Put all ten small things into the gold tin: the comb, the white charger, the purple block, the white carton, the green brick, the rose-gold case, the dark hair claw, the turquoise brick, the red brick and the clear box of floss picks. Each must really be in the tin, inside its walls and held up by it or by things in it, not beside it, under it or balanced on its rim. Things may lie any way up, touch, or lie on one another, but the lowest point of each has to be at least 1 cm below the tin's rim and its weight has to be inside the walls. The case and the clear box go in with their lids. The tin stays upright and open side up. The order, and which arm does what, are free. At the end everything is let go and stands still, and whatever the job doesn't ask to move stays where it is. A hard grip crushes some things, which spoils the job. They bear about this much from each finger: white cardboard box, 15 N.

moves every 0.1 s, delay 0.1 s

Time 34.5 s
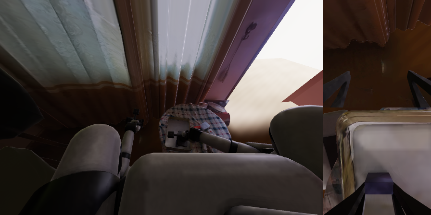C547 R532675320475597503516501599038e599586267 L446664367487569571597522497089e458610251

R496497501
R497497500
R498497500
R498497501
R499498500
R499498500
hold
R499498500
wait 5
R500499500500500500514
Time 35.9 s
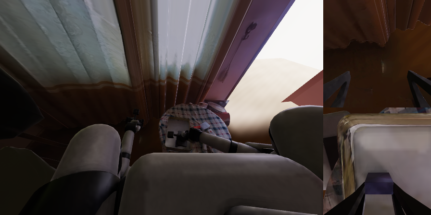C547 R532675320474597503516501599038e599586267 L446664367487569571597522497089e458610251

R500498500500500500508
R500498500
R500498500
R507486499500495498500
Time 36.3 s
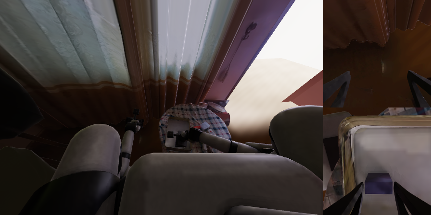C547 R531674320474597503516501599046e600585267 L446664367487569571597522497089e458610251

R512474498500489498500
R520475500501484497500
R527485501501481495500
R529492496500480494495
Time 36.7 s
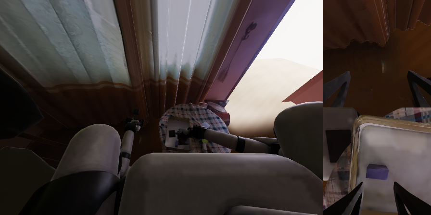C547 R535667320475597501499499600046e604578269 L446664367487569571597522497089e458610251

R528494495500480495495
R530495498500481495500
R533498497500481495500
R533500496500481495500
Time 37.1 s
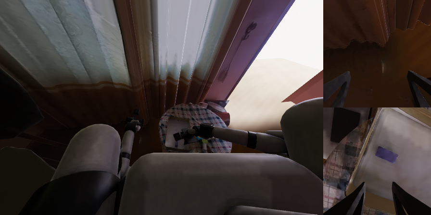C547 R543664319480598496471498596041e609568270 L446664367487569571597522497089e458610251

R533500495501481495500
R532501495501481495500
R532501496501481495500
R532501496501481495500
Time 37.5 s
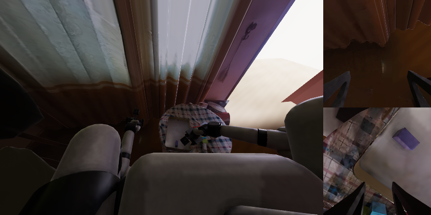C547 R553664317486599494445497583041e613561269 L446664367487569571597522497089e458610251

R531500496502481495500
R531500496502481496500
R531500496502481496500
R531500497503481496500
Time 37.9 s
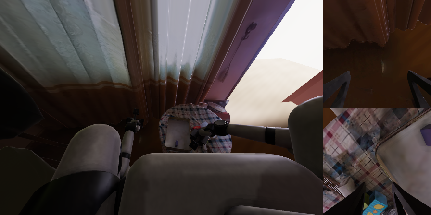C547 R564664316493600494424499564041e614556269 L446664367487569571597522497089e458610251

R530500497503481497500
R528500497502483498500
R525500497502486498500
R520500498502489498500
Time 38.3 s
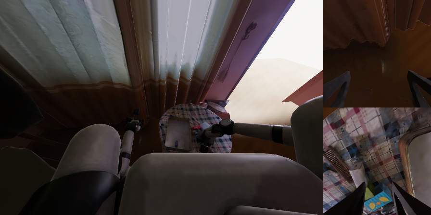C547 R574664315498600497408499540041e616552268 L446664367487569571597522497089e458610251

R512500498501494499500
R511500498500495499500
R511500497500494499500
R513500498501494499500
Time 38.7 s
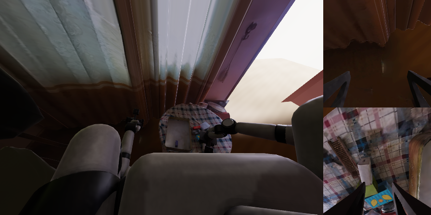C547 R577664315499600499405499532041e616551268 L446664367487569571597522497089e458610251

R513499498501495499500
R513500497500495499500
R512500497500494499500
R510500498500496499500
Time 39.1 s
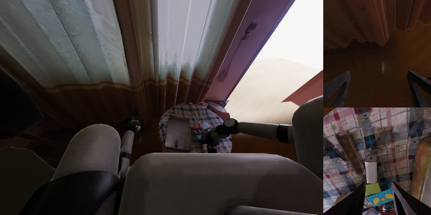C547 R580664314499600500403499524041e616550267 L446664367487569571597522497089e458610251

R507499498
R505499498
R504499498
R503500498
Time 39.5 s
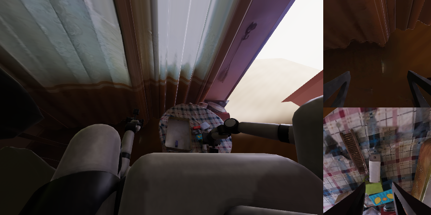C547 R581664314500600500402500521041e616550267 L446664367487569571597522497089e458610251

R503500498
R503499499
R502499500
hold
hold
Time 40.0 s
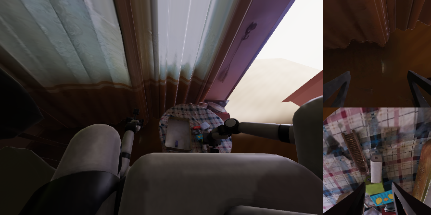C547 R582664314500600500402500521041e616549267 L446664367487569571597522497089e458610251

hold
hold
R500504500
R501509500
R501512501
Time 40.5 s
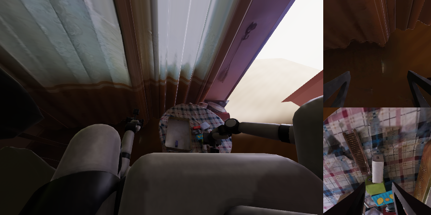C547 R583665314501600500402501522041e616550267 L446664367487569571597522497089e458610251

R498513500
R498512502
R499511503
R498511502
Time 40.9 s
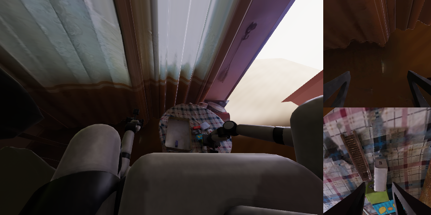C547 R584671313501600499402501521041e615554268 L446664367487569571597522497089e458610251

R498509502
R498508503
R498507503
R498506504
